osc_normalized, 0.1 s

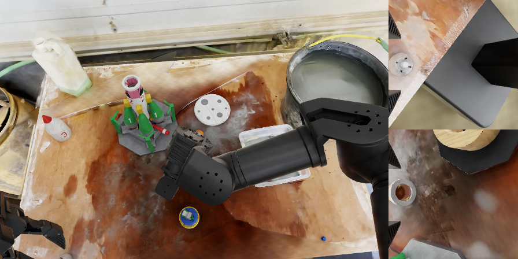R 475 -32 45, 52 -20 -83, 53 84 13, 63. L 178 347 67, -38 -31 -87, -64 77 0, 62. Camera 155 -5 761, 44 -3 -90, -7 -100 0

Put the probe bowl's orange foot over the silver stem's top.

[0.007, 0.002, -0.018, 0.000, 0.000, 0.000, -0.14, 0.000, 0.000, 0.000, 0.000, 0.000, 0.000, -0.15]
